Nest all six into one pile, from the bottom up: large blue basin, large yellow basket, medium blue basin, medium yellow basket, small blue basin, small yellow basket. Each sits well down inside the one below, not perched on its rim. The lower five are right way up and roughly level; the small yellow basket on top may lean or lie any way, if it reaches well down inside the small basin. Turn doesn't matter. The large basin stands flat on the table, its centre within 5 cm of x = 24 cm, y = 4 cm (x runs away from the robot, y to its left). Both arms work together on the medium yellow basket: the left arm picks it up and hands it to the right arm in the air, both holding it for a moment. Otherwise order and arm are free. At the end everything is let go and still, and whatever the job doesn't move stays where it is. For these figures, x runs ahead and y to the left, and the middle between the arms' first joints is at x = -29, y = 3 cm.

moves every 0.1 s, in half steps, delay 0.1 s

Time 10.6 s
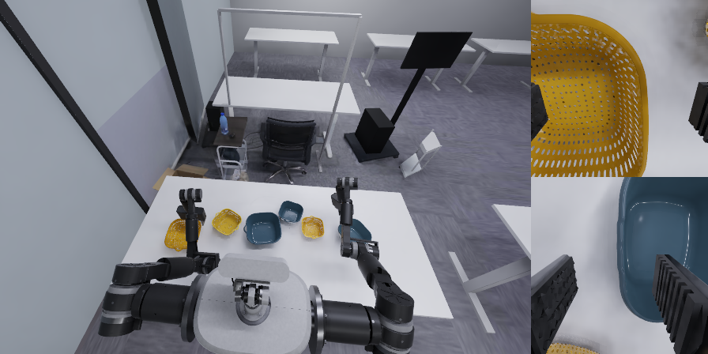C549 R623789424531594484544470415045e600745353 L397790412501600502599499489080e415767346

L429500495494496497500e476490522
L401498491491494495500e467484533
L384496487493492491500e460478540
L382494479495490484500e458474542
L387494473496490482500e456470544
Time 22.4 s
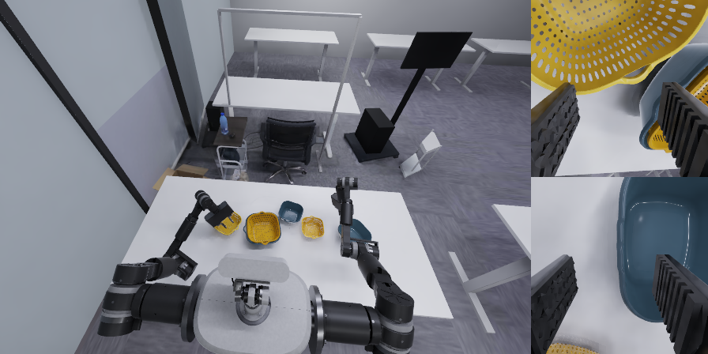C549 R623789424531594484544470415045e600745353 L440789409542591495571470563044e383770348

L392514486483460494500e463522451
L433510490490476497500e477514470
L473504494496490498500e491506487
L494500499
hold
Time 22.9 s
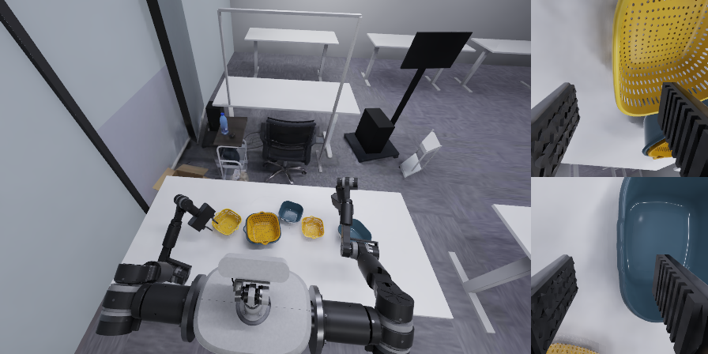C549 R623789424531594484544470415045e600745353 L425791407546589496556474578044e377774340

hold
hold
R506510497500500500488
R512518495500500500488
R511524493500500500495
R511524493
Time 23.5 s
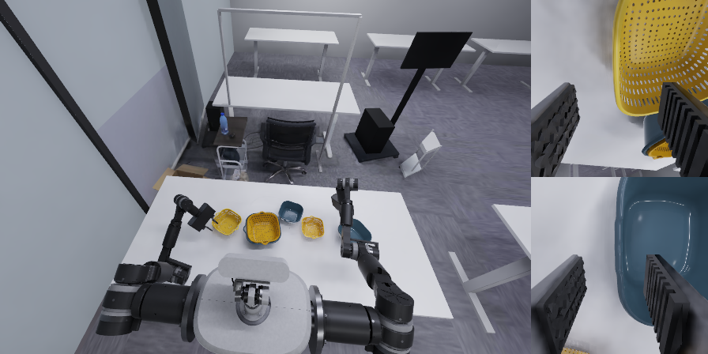C549 R624792423531594483544470416034e601746352 L425791407546589496556474578044e377774340

R509524493
R510524495500498500500
R510524495
R509524493
R506514495
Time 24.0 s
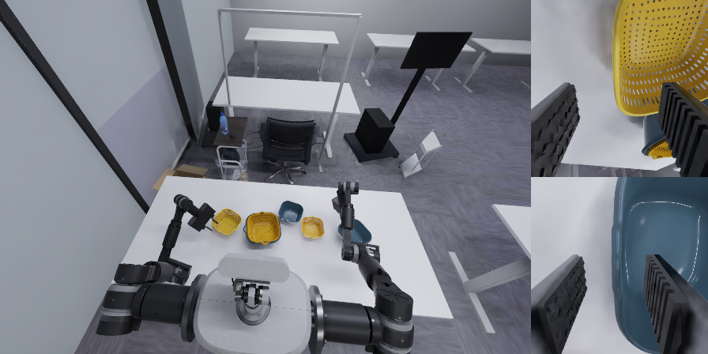C549 R626798422531594484545471416034e602749350 L425791407546589496556474578044e377774340

R506514495
R506518497
R506516495
R504514496498500500485
R506514497500500500485
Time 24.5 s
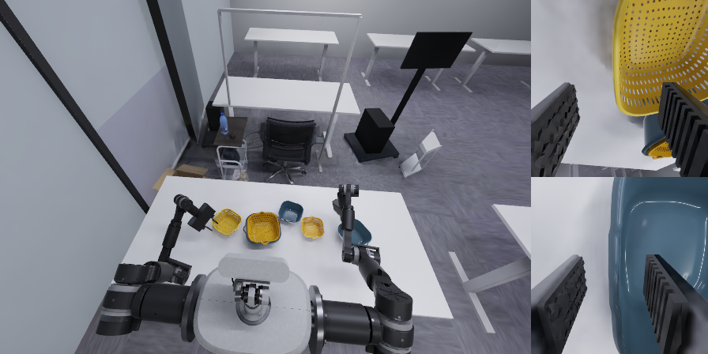C549 R627801421531594484545470416025e602750349 L425791407546589496556474578044e377774340

R504510498500500500493
R502504498500500498480
R500500500500500500480
R500500500500500500495
hold
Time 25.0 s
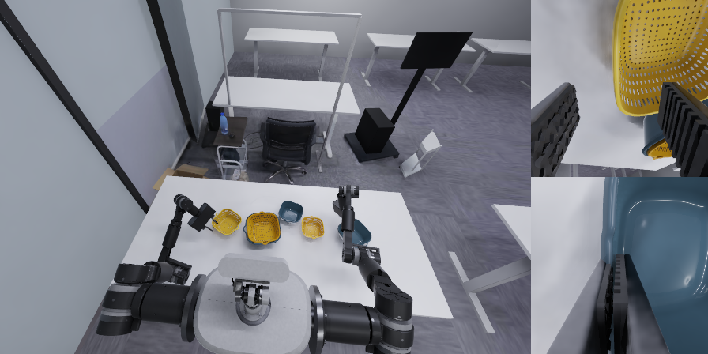C549 R628803421531593483545470416002e603751348 L424791407546589496556474578044e377774340

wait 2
R500488500
R500476500
R500472502
R500470502
R500470502
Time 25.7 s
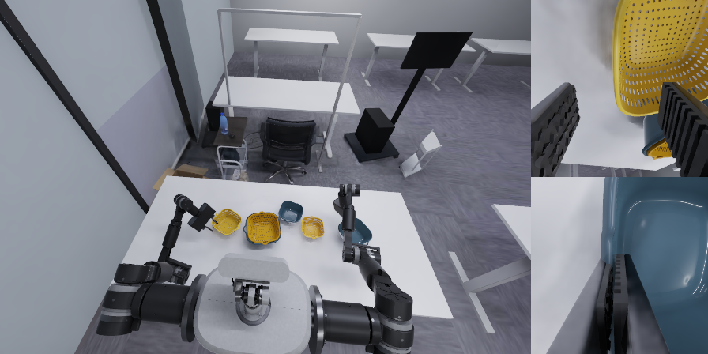C549 R628798421531594484545470416002e603750349 L424791407546589496556474578044e377774340

R500484502
R500496502
hold
hold
R495496507500496500499e500498502
R474486525504482502499e498496502
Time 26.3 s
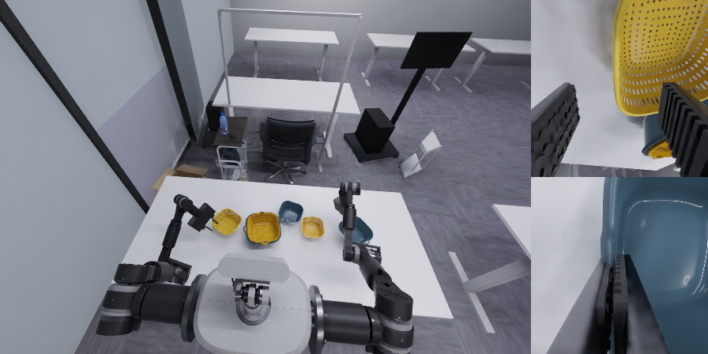C549 R628795421532594484546470416002e603749350 L424791407546589496556474578044e377774340

R444470549510462503499e496494504
R412456567513444505499e495488509
R379444578515428505499e493484511
R349434579516414502499e491480513
R319430565516402498499e491478513
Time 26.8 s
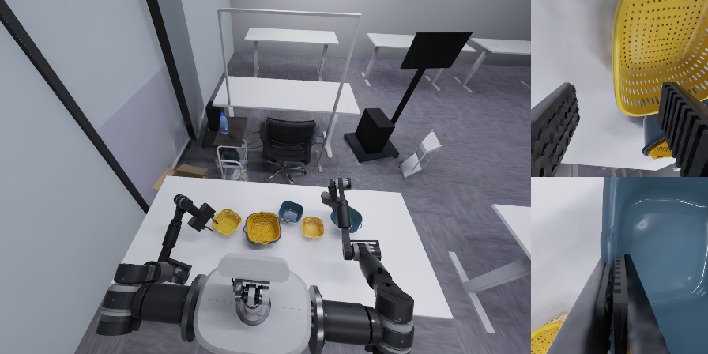C549 R602784438528595512586480453002e602745352 L424791407546589496556474578044e377774340

R293430542516392497499e493476515
R276436511515386493499e495474515
R271448475513382491499e495472515
R275462439509382487499e498470516
R292480405509384485499e498470516
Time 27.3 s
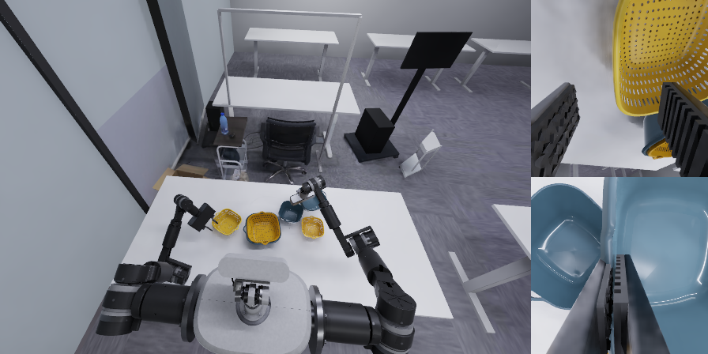C549 R544770437502592540583476551002e601739355 L424791407546589496556474578044e377774340

R316496379506388483499e499470514
R348510362502398484499e499470514
R380520359501408486499e499472514
R415526365499422486499e501476512
R445526383497438488499e501478510
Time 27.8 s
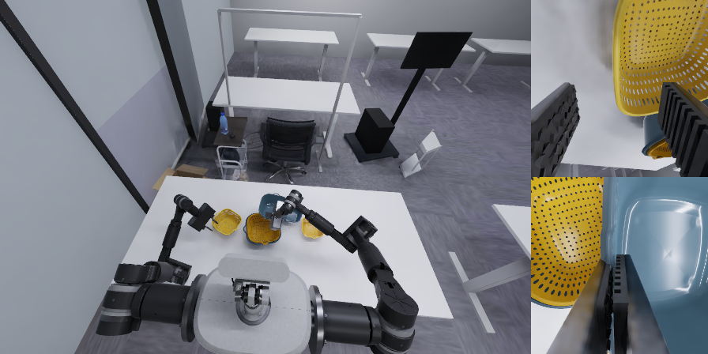C549 R506774403479592532507469595002e601733359 L424791407546589496556474578044e377774340

R465520411497454492499e501484508
R483512447499474494499e500490504
R494506482502490498499e500496502
hold
hold
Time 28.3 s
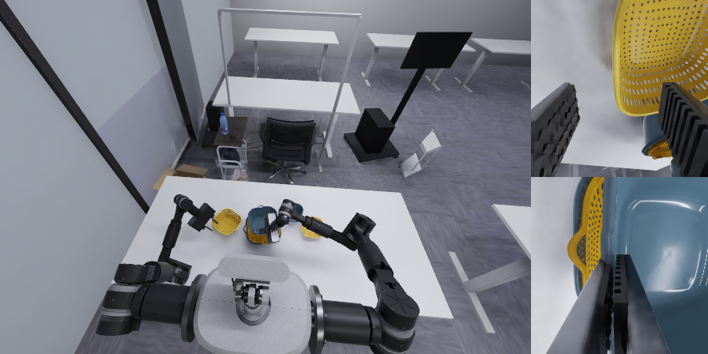C549 R501776390476594526485470594002e601730360 L424791407546589496556474578044e377774340

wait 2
R498510500
R496522500500502500499
R496526500
R498528498
R498528498
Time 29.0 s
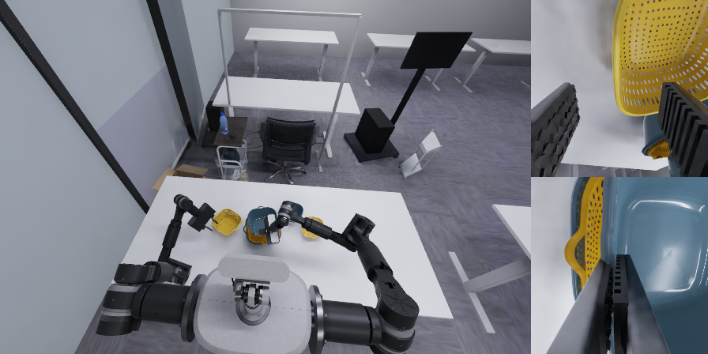C549 R501781391476593527485469594002e601732359 L424791407546589496556474578044e377774340

R498528500498502500499
R498528500
R498528498500502500499
R500528498
R500528498
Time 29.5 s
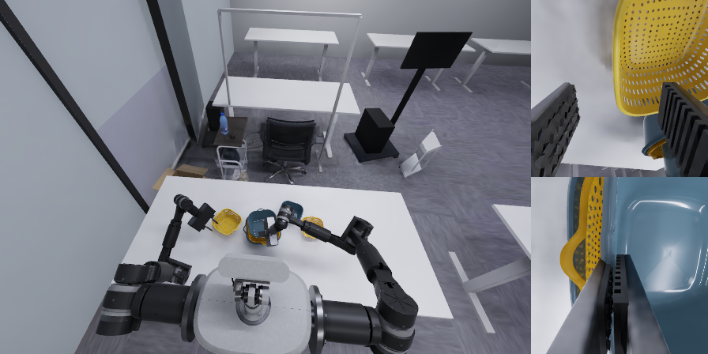C549 R500788391476593527487470594002e601736357 L424791407546589496556474578044e377774340

R500528500
R500530500
R500530498
R500528498
R500524498
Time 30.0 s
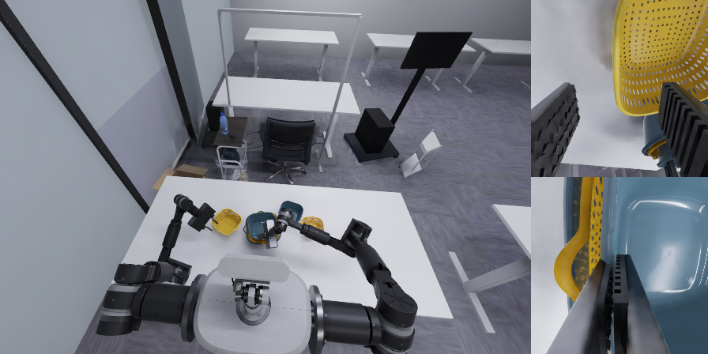C549 R500795391476593527487470594002e601739355 L424791407546589496556474578044e377774340

R502520498
R500510502500500500514
R500504504500500500513
R500502502500500500506
hold
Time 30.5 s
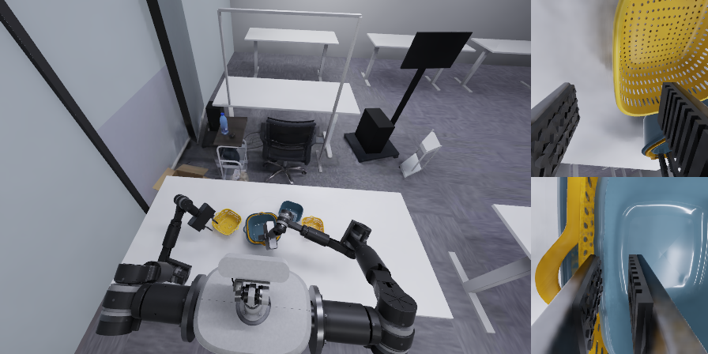C549 R500797391476593527486470594015e601740354 L424791407546589496556474578044e377774340

R502488498
R506478497
R506472499
R506470499
R506470497
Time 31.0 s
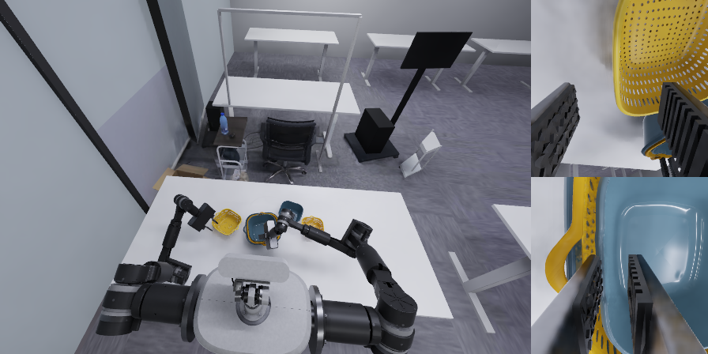C549 R501793390476593526486470594015e602738355 L424791407546589496556474578044e377774340

R506472497
R506472499500500500529
R506472499500500500529
R504482500500502500515
R502494500
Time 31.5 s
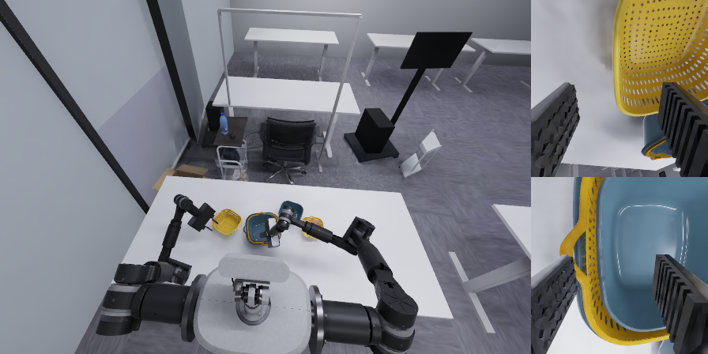C549 R502786390476594526487470594044e602735357 L424791407546589496556474578044e377774340

hold
hold
R499494508498506502500e496500500
R501480528496522504500e486504499
R503460552491544509500e472510499
R504446568485562513500e460512498
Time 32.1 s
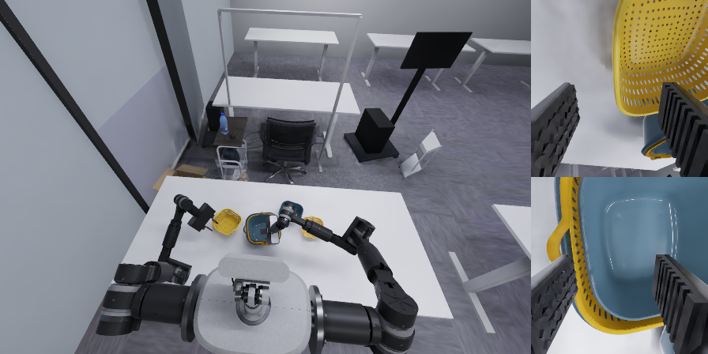C549 R503782395478594527505473596044e599736357 L424791407546589496556474578044e377774340

R513440575480576518500e451514497
R523440570472584521500e445516495
R534446559464590521500e443514495
R538456545460590522500e443512495
R539468526456584518500e445510495
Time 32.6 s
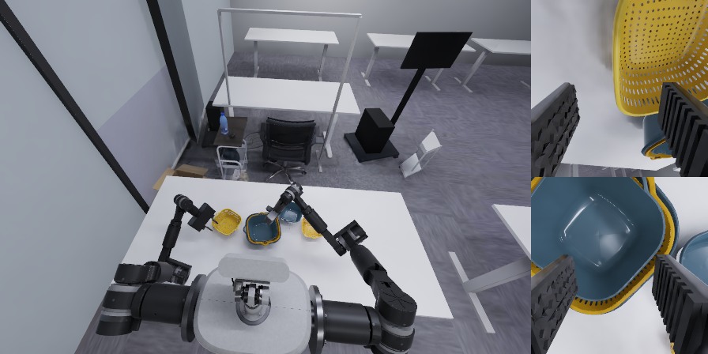C549 R512768412481597517576503565044e587739356 L424791407546589496556474578044e377774340

R535480511455576516500e449508495
R526486502459562514500e459506494
R520492494467544509500e470504497
R510496495480526506500e482502498
R502500498492510503500e494502499
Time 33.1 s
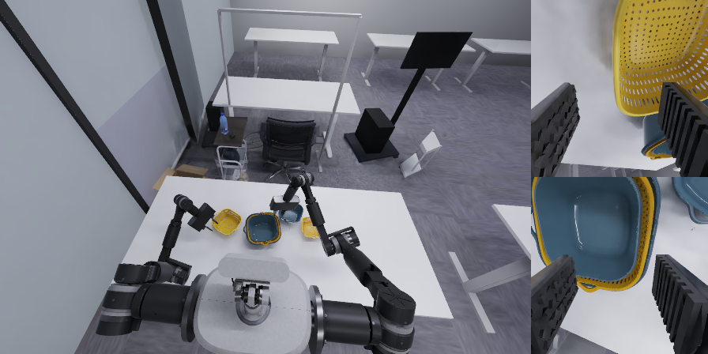C549 R519764413475597497595525516044e578740355 L424791407546589496556474578044e377774340

hold
hold
hold
hold
L504510500500500500488
L508518499500500500488
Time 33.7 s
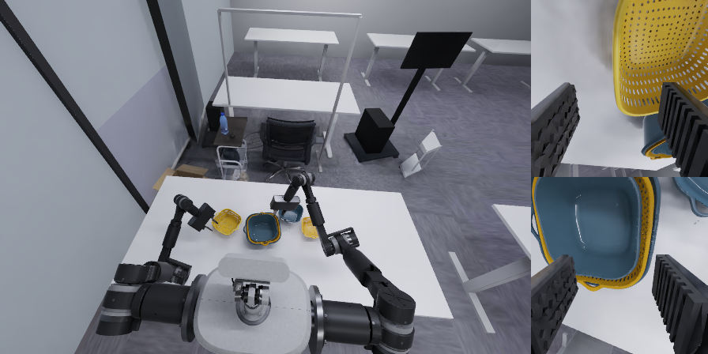C549 R519765413475597496596526515044e577740355 L425791407546589497556474579038e377774339

L510522497500500500494
L510522497
L512522497
L512522499
L512522499
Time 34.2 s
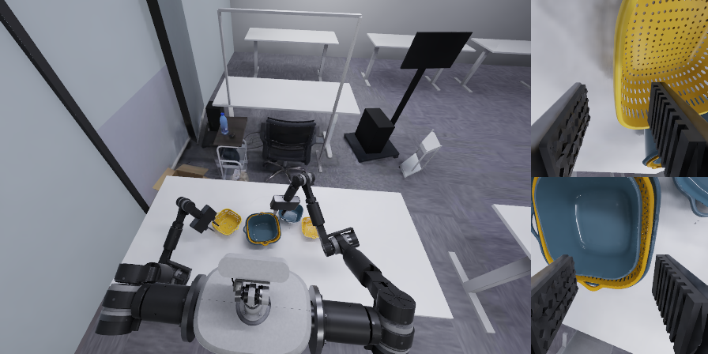C549 R519765413475597496596526515044e577740355 L427797407546589497556474579033e378775337

L512522497e519508488
L512522497e521508488
L516522497
L510520499500500500485
L508516499500500500485
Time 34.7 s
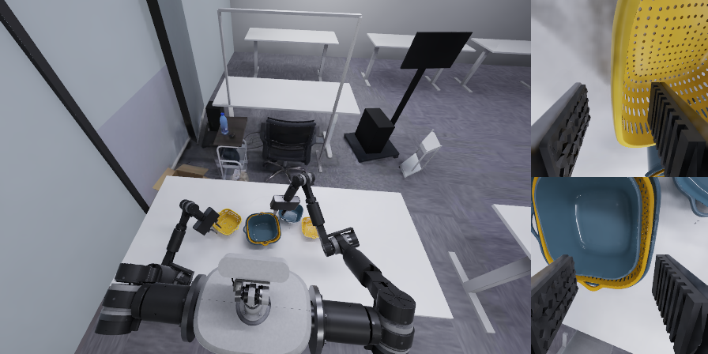C549 R519765413475597496596526515044e577740355 L429802407546589497556474579024e381777335

L506508497500500500476
L502502498500500500480
L500500500500500500495
hold
hold
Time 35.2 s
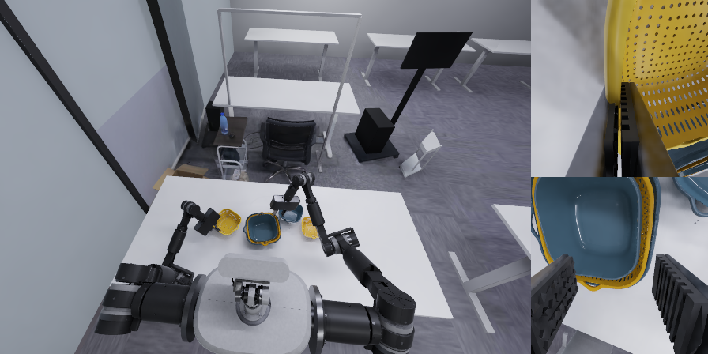C549 R519765413475597496596526515044e577740355 L430803407546589497556474579002e381777334

hold
L500488500
L500476500
L500472502
L500470502
L502470502e519496512
L502470502e521494512
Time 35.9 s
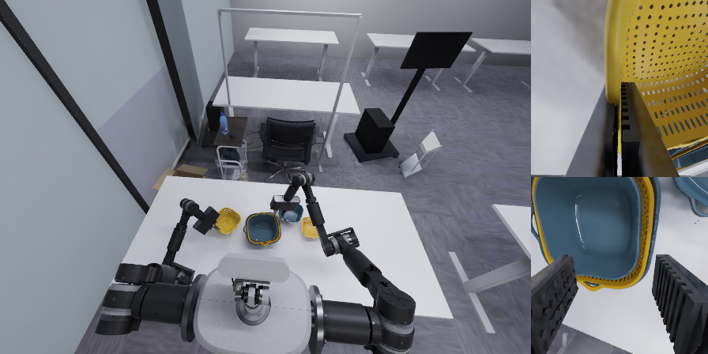C549 R519765413475597496596526515044e577740355 L430797406545589496556475579002e382776337

L504470502
L500476502
L500476502
L500474502
L502470502
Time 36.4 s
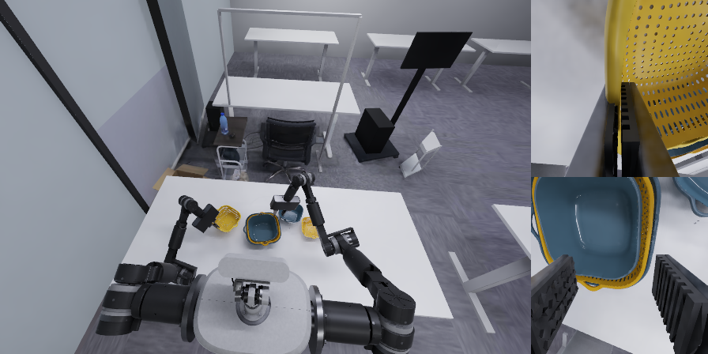C549 R519765413475597496596526515044e577740355 L430791407545589497556475579002e385775340

L502470502e519492514
L502470502e523492514
L502470502
L502476502
L500488502
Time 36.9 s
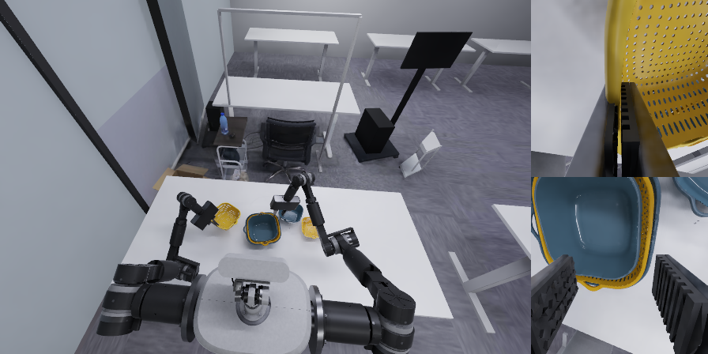C549 R519765413475597496596526515044e577740355 L430784407545589497556474579002e388773343

L500496500
hold
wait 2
L516496504500508498499e501494510
L559488512502524496499e507480533
L610478518506544495499e514460561
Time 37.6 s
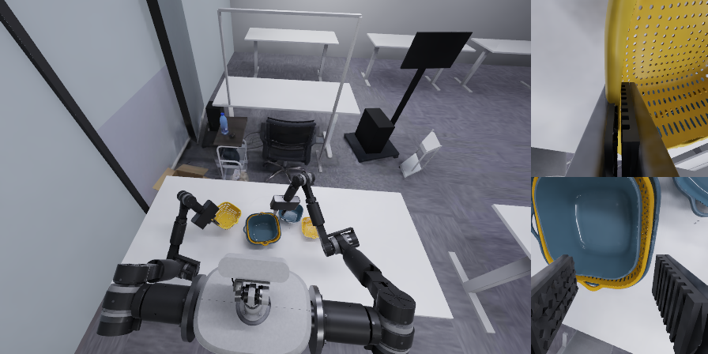C549 R519765413475597496596526515044e577740355 L435782408547588493561473574002e390769348

L644472513506560495499e520440584
L651474502504566498499e525422596
L640480491502564502499e527410596
L615488485501556506499e527406590
L583496488501546508499e525410576
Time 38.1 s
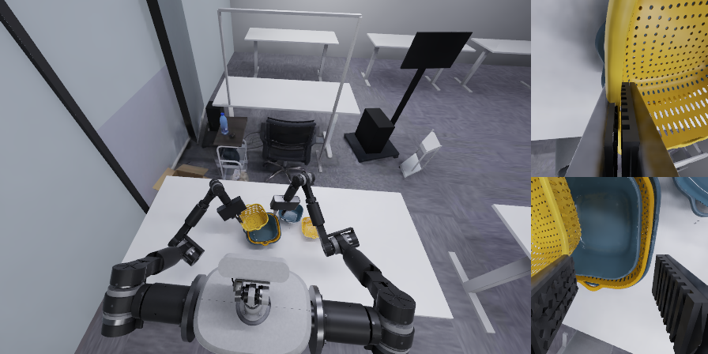C549 R519765413475597496596526515044e577740355 L472778406539587470591470530002e394754367

L554502493501532510499e519426556
L526502498501518508499e513452533
L508500501500506504499e505480514
hold
hold
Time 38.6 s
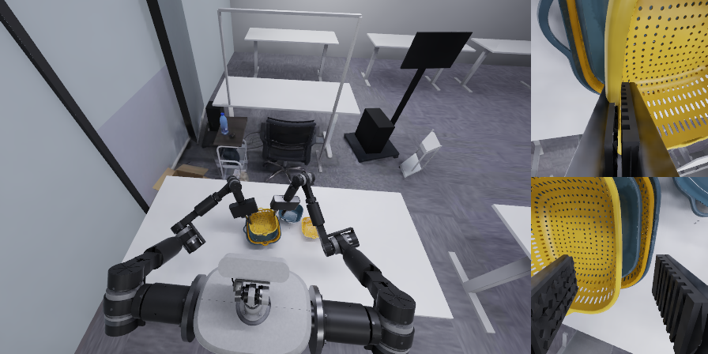C549 R519765413475597496596526515044e577740355 L479778405530589465595474516002e398742376

hold
hold
R498510498500500500488
R496520496500500500488
R494524497500500500494
R494524497
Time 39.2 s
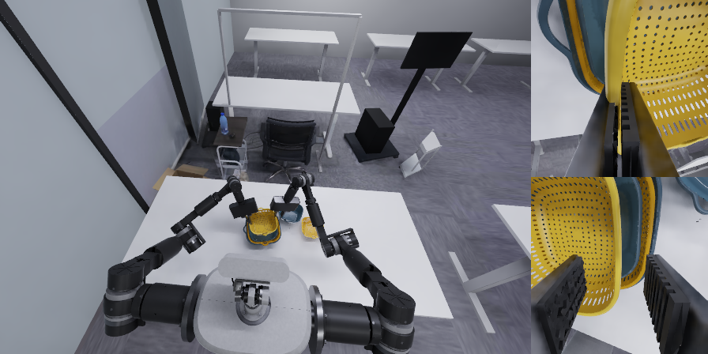C549 R518767412475597496596526514033e577741354 L479778405530589465595474516002e398742376

R496516496
R496514498
R496516498e512502499
R496516498e512502499
R500516500
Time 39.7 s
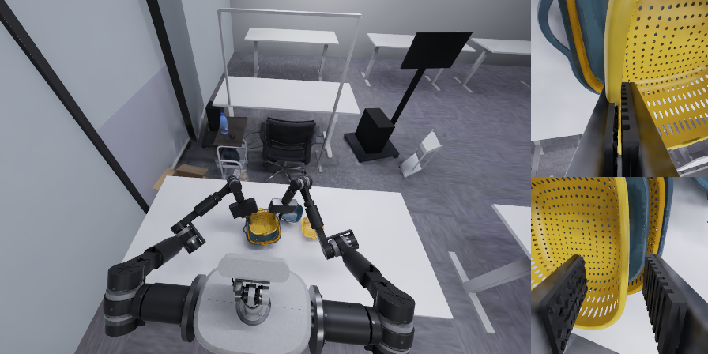C549 R517772411474597496595526515033e578743353 L479778405530589465595474516002e398742376

R498514498
R498512498
R498512500
R498506500
R498506498
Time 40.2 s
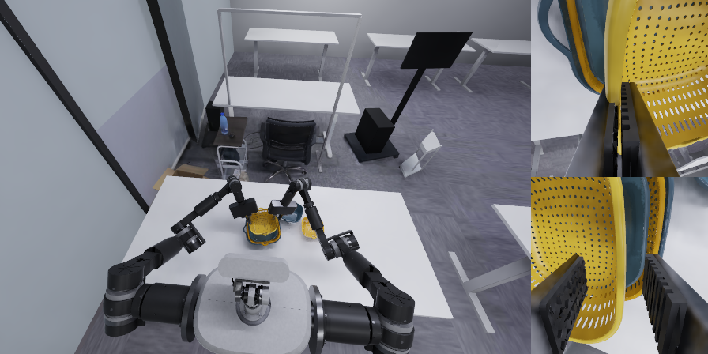C549 R516774412475597496596526514033e578744353 L479778405530589465595474516002e398742376

R498508500
R498508500e510500501
R498508498e512498503
R502508500
R500506500
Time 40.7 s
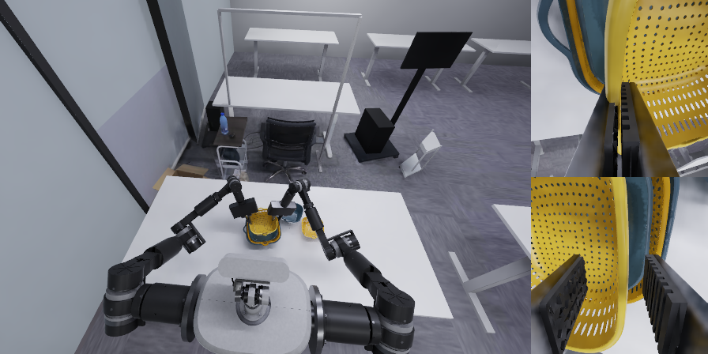C549 R516776411475597496596526515033e579744352 L479778405530589465595474516002e398742376

R500504500
R500504500
R498504500500498500486
R498506500500498500486
R500506500500500500493
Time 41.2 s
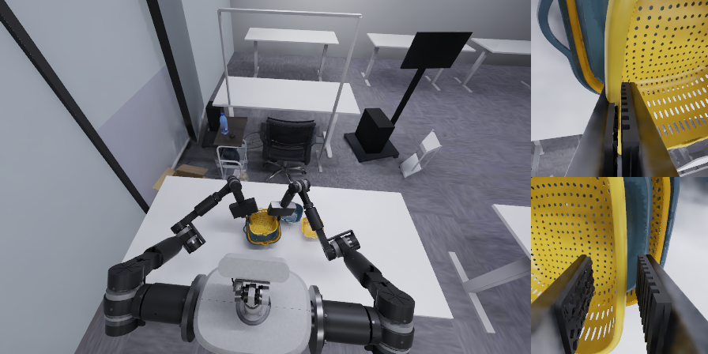C549 R515777411475597496595526515021e580744352 L479778405530589465595474516002e398742376

R500504500
R498504498
R498504500
R498506500
R500504500500500500482
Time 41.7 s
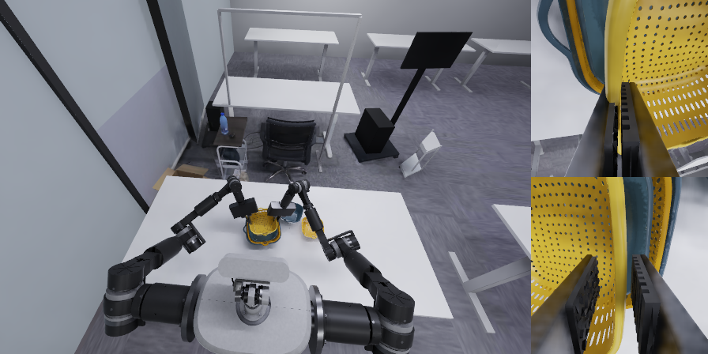C549 R515778412475597496595526515019e580745352 L479778405530589465595474516002e398742376

R500502498500500500482e510498503
R500500500e510498503
hold
hold
hold
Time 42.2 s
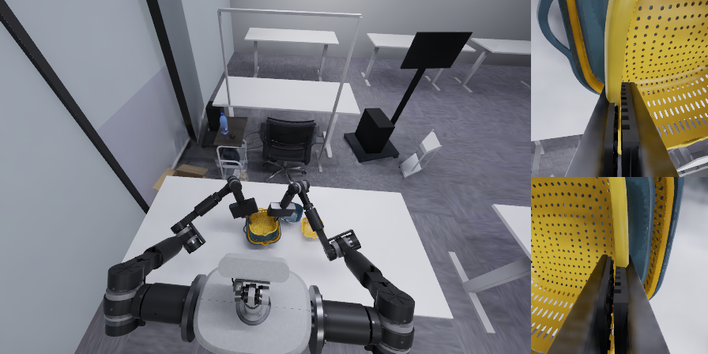C549 R515779411475597496595526515002e581745352 L479778405530589465595474515002e398741376

R500498500
R500496500
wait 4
L500500500500500500529
L500500500500500500529
L500500500500500500516
hold
hold
hold
L496492504500500500514
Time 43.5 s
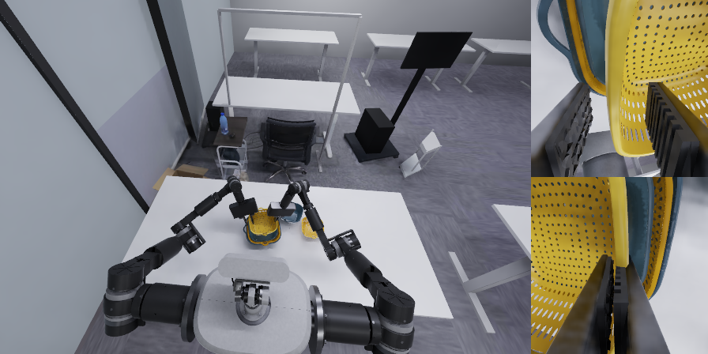C549 R515779411475597496595526515002e581745352 L479778405530589465595474516030e398741377

L493482507500500500514
R498512500 L491478507500500500505
R496522502 L489480507
R498526502 L489480507
R498526500 L487480507
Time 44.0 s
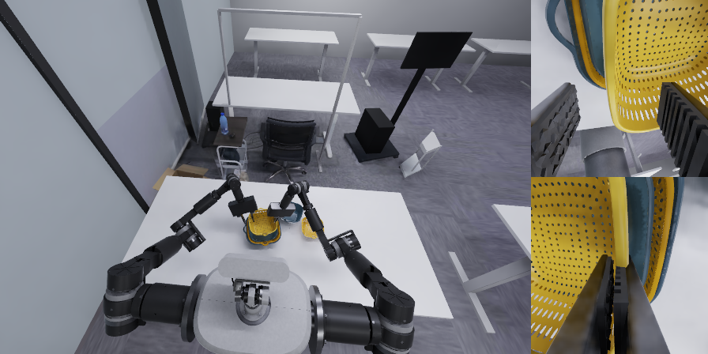C549 R515781412475597496595526515002e581745352 L477773406530589465595474515044e397739378

R498526500 L487480507
R498526500 L485482507
R500528498 L484482505
R500528498 L484482505
R500528498 L482482504
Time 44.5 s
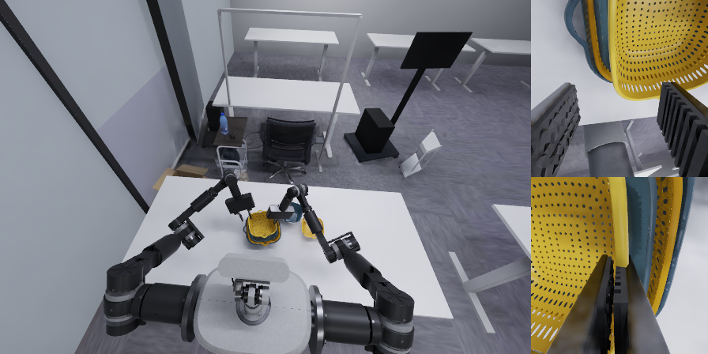C549 R514788412474597496595526515002e580747350 L474768408530589465595474515044e395737379

R500526500 L482484504
R500526500 L482484504
R500526498 L482484504
R500524498 L482484504
R500520498 L482484504
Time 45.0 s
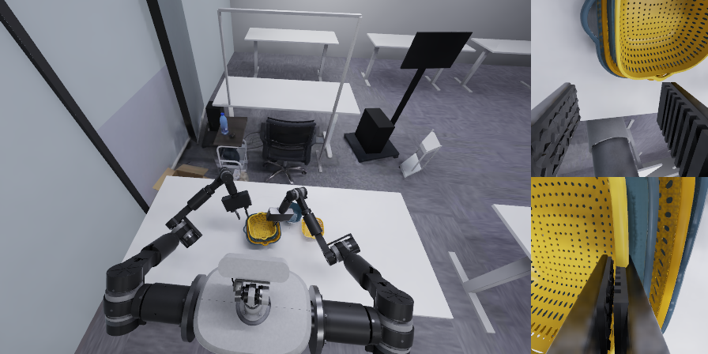C549 R514794412474597496595526515002e581749349 L469764408530589465595474515044e392736380

R498512498500500500514e508500501 L480484504
R498504498500500500513e508496503 L480484502
R500500500500500500505 L482484502
L482484502
R502488500 L482484504
